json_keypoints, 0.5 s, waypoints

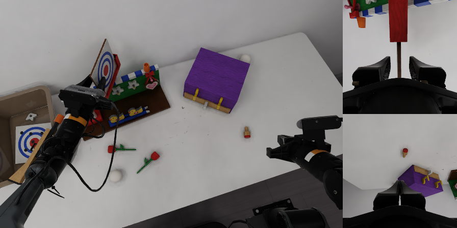R 200 -340 197, 57 -13 -81, 20 98 -1, 0. L 508 100 229, 86 -48 -16, 49 87 1, 32. Camera 130 -7 767, 37 -11 -92, -30 -96 0
{"right": {"points": [130.9, -324.1, 294.4, 197.6, -349.7, 197.5, 201.7, -330.1, 197.2]}, "left": {"points": [404.7, 157.0, 248.3, 520.8, 122.2, 229.1, 495.6, 77.0, 228.7]}}

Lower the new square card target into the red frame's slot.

{"right": {"points": [130.9, -324.1, 294.3, 197.6, -349.7, 197.4, 201.7, -330.0, 197.1]}, "left": {"points": [422.1, 181.0, 248.8, 538.4, 145.9, 230.6, 512.8, 100.4, 230.2]}}
